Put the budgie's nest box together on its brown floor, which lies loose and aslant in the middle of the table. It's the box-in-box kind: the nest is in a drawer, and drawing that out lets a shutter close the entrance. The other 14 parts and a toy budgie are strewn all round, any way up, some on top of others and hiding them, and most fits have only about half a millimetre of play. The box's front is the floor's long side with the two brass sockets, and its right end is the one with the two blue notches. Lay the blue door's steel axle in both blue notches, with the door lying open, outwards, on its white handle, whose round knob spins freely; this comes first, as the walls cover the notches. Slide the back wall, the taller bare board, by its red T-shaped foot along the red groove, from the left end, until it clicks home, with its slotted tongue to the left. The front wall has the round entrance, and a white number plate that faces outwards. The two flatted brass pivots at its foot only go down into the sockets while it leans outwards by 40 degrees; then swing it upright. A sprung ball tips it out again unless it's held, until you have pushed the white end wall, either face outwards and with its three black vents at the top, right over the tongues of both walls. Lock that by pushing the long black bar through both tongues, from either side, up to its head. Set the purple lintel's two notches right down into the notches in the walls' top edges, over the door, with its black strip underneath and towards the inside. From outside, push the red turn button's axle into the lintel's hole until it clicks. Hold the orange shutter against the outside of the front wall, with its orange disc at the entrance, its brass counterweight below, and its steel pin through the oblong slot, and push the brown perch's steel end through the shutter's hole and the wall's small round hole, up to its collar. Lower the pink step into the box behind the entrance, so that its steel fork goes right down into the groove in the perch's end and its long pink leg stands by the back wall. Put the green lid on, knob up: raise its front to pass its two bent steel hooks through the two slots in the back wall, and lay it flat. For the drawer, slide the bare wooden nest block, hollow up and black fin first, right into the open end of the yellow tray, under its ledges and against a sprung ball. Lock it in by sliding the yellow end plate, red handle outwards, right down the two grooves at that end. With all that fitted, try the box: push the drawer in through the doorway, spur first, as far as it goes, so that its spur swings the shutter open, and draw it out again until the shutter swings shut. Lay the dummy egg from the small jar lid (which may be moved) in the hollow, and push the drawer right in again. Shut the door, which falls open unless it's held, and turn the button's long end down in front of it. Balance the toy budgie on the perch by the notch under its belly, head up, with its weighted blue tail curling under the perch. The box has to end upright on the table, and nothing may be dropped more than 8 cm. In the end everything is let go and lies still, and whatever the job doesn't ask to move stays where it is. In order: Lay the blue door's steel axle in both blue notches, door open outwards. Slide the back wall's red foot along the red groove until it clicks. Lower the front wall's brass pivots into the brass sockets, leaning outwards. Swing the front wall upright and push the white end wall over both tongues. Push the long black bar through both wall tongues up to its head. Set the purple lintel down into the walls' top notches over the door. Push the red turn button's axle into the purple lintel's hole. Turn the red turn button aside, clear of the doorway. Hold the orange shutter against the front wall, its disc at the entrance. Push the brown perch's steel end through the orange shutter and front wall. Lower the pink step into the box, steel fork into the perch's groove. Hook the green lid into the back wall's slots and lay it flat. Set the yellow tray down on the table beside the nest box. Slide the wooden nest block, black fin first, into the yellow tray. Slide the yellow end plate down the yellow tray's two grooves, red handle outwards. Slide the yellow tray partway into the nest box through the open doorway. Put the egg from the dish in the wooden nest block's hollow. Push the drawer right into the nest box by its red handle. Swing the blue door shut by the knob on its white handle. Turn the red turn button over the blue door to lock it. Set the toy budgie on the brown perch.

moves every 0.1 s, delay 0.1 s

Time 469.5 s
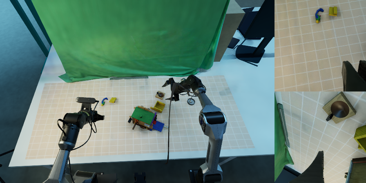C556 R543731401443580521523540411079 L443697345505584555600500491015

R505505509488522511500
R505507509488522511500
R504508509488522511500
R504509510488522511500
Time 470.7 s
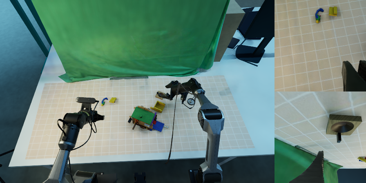C556 R544741409437573528461502408079 L443697345505584555600500491015

R494504505499503502500
R493505505499503502500
R493506505500503502500
R493506505500503502500
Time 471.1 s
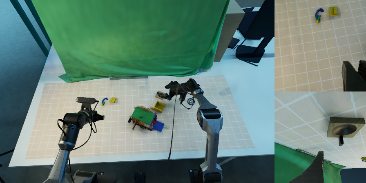C556 R542743410437572528459500409079 L443697345505584555600500491015

R494505505500503502500
R495504503
R497501503
R498499502
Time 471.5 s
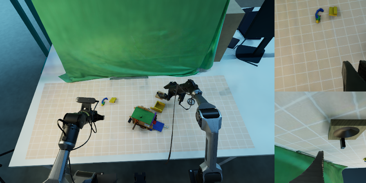C556 R541745411437572529457499410079 L443697345505584555600500491015

R498499502
R498499502
R498499502
R498499501
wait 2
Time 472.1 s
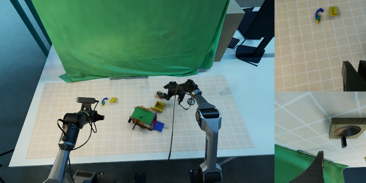C556 R541745412437571530456499410079 L443697345505584555600500491015

hold
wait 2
R495505503499499500460
R491510506499499500460
R488513508500499500467
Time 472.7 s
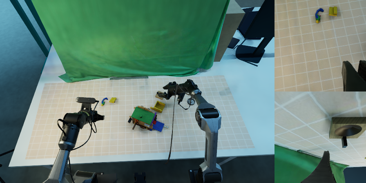C556 R540745412436571530456499410064 L443697345505584555600500491015

R488514507500499500486
R492510506500499500495
R494507506
R494504506
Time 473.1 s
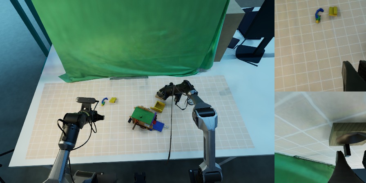C556 R536750414436571528457497410031 L443697345505584555600500491015

R494504505
R495504505
R495505505
R495505505
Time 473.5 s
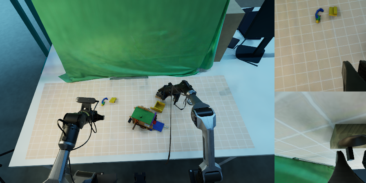C556 R534752414436571528457497410031 L443697345505584555600500491015

R496504504
R498502503
R499501502
hold
